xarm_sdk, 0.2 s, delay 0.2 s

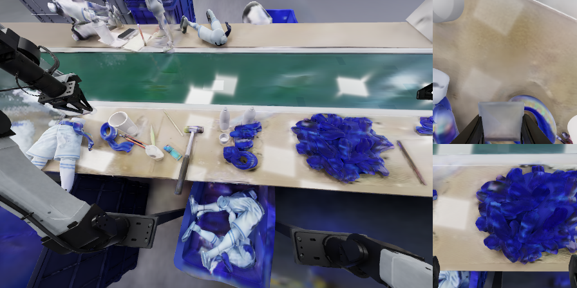R 272 -350 305, 46 1 -89, 1 -100 -1, 98. L 386 550 92, 2 1 -100, 38 -93 -1, 29. Camera 100 7 450, 42 6 -91, 7 -100 -3
right.set_servo_cartesian([271.6, -349.7, 305.3, -179.4, -27.6, 0.3])
right.set_gripper_position(850)
left.set_servo_cartesian([386.0, 550.4, 91.9, -179.7, -1.1, 22.0])
left.set_gripper_position(255)

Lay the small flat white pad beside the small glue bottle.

right.set_servo_cartesian([271.7, -349.7, 305.3, -179.4, -27.6, 0.3])
left.set_servo_cartesian([413.0, 554.0, 28.6, -180.0, -1.8, 17.0])
left.set_gripper_position(228)
